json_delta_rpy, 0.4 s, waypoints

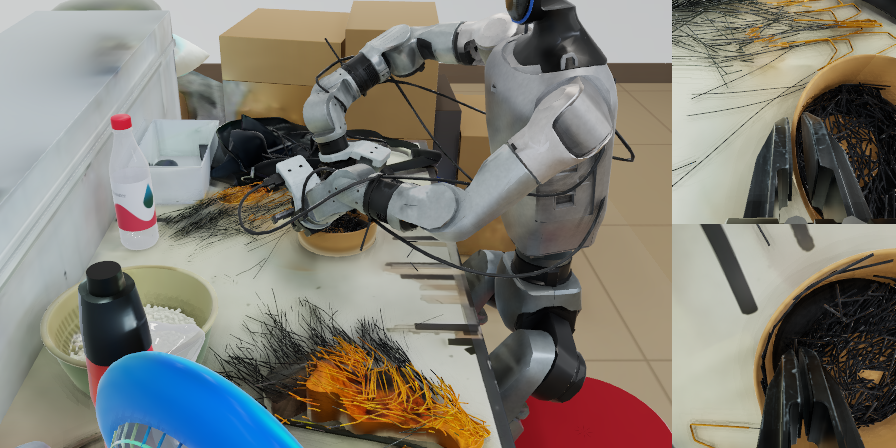R 236 -167 37, -29 15 -95, 52 85 -2, 1. L 334 -114 40, 24 -75 -62, -90 -41 15, 6. Camera 367 914 612, -8 -87 -49, -100 9 0

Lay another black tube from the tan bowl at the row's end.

{"right": {"position": {"x": -0.6, "y": -3.3, "z": 21.9}, "rotation": {"roll": 0.4, "pitch": -0.7, "yaw": 0.4}, "grip": 0.00}, "left": {"position": {"x": -0.1, "y": 0.0, "z": 0.0}, "grip": 0.05}}
